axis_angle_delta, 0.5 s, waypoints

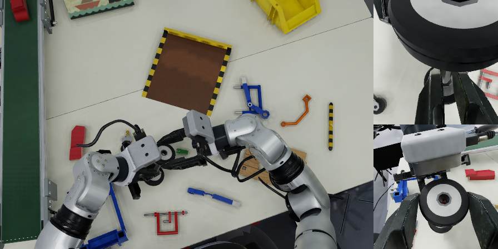R 301 6 155, 11 97 -21, 97 -15 -20, 48. L 291 33 92, -3 -62 -78, -99 -9 11, 10. Camera 78 37 947, 32 -11 -94, -33 -94 0

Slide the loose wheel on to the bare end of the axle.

right position: -0.2 0.5 -1.2; rotation: 0.09 0.97 0.25 0.4; gripper: 0.4
left position: 0.0 0.0 0.0; rotation: -0.04 0.67 0.74 0.1; gripper: 0.0
